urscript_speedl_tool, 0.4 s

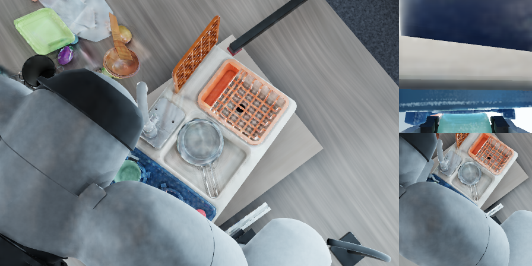R -145 988 95, 87 30 -39, 41 0 91, 48. Camera 1122, 0 98 18, 100 0 0

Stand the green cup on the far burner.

speedl(in_tool([-0.001, -0.001, 0.000, 0.00, 0.00, 0.00]), a=5)
rq_move(116)
